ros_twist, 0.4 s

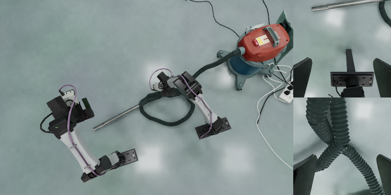R 397 -179 149, 17 5 -98, 96 -23 16, 87. L 274 356 631, 46 -1 -89, 0 -100 1, 87. Camera 0 -2 1499, 28 2 -96, -31 -94 -11

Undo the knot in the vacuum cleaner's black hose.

right_twist: {linear: {x: 0.004, y: 0.001, z: 0.000}, angular: {x: -0.01, y: 0.00, z: -0.01}}
right_gripper: {position: 0.087}
left_twist: {linear: {x: 0.000, y: 0.000, z: 0.000}, angular: {x: 0.00, y: 0.00, z: 0.00}}
left_gripper: {position: 0.087}
